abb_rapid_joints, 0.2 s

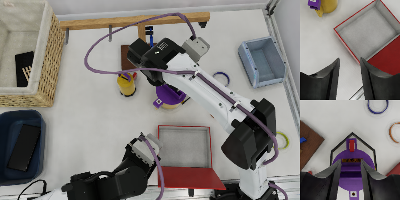R joints 40 123 114 -84 44 95, 369 -113 161, 44 -56 -71, -79 -62 0, 32. L joints -77 69 39 -6 -27 -23, 139 -2 146, 60 -59 -54, -68 -73 6, 34. Camera 68 -4 811, 33 -1 -94, -7 -100 -1
T_ROB_R: MoveAbsJ [39.5,122.6,114.1,-84.3,44.2,94.5], vmax, fine, tool0;
T_ROB_R: g_MoveTo 31.8;
T_ROB_L: MoveAbsJ [-77.3,69.0,38.7,-6.1,-27.3,-22.9], vmax, fine, tool0;
T_ROB_L: g_MoveTo 33.6;

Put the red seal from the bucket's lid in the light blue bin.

T_ROB_R: MoveAbsJ [39.5,122.1,113.4,-83.8,44.7,94.3], vmax, fine, tool0;
T_ROB_R: g_MoveTo 31.7;
T_ROB_L: MoveAbsJ [-70.8,68.5,33.2,12.9,-20.7,-13.0], vmax, fine, tool0;
T_ROB_L: g_MoveTo 33.9;
